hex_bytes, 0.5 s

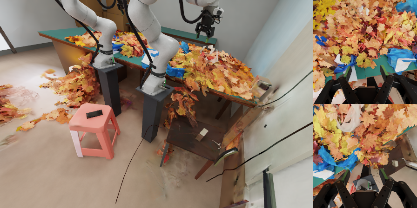R 379 184 1017, 14 98 17, 56 6 -83, 86. L -292 145 1530, 27 86 42, 84 1 -54, 85. Camera 832, 8 65 75, 99 -12 0

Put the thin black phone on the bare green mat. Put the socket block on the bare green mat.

808BB28617766DBABB000800800800800800800014
